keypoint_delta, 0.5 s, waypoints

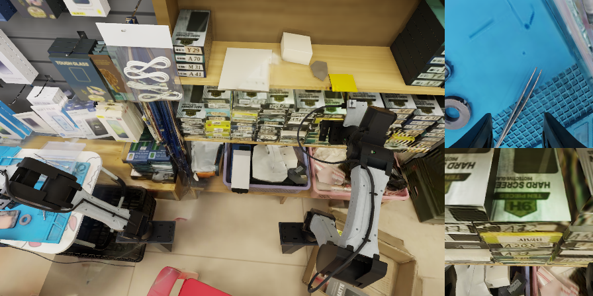R 361 619 458, 4 57 82, 100 -1 -4, 98. L -700 801 290, -11 98 16, 59 -7 80, 38. Camera 874, -1 86 52, 100 1 0

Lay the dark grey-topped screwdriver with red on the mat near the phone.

L529490592474503486491496502
